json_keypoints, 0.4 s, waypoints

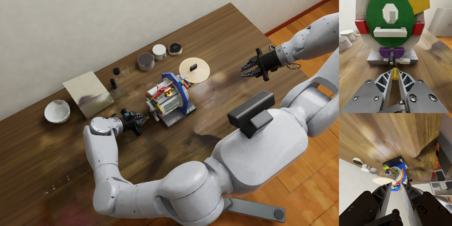R 283 -284 256, 37 66 -65, -87 49 0, 19. L 413 117 57, 3 -83 -55, -100 -3 0, 11. Camera -34 286 1134, 35 -23 -91, -56 -83 0
{"right": {"points": [238.5, -362.6, 334.9, 300.1, -293.2, 256.4, 266.2, -274.0, 256.4]}, "left": {"points": [410.3, 217.3, 123.7, 397.9, 116.9, 57.3, 429.1, 117.8, 57.3]}}

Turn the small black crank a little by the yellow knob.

{"right": {"points": [238.7, -362.5, 335.1, 300.2, -293.1, 256.6, 266.6, -274.1, 256.6]}, "left": {"points": [401.6, 217.4, 127.8, 394.5, 117.1, 61.6, 414.5, 117.8, 61.5]}}
